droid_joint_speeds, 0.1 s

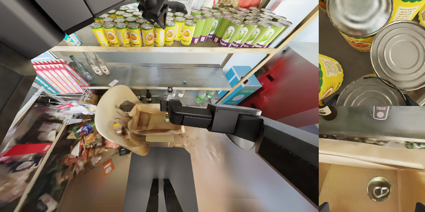R joints -40 17 86 -98 -59 -76 39, 520 -37 -272, 54 4 -84, 7 -100 -1, 71. L joints 90 -18 -80 66 85 7 -66, 745 28 75, 41 -35 -84, -64 -76 0, 51. Torso joints 65. Base. Camera 217 25 246, 49 0 -87, 1 -100 1

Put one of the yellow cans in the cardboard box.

[0.00, 0.01, 0.00, 0.00, 0.04, 0.00, 0.00, 0.28, 0.00, 0.00, 0.00, 0.00, 0.00, 0.00, 0.00, 0.90, 0.000, 0.000, 0.000, 0.00]
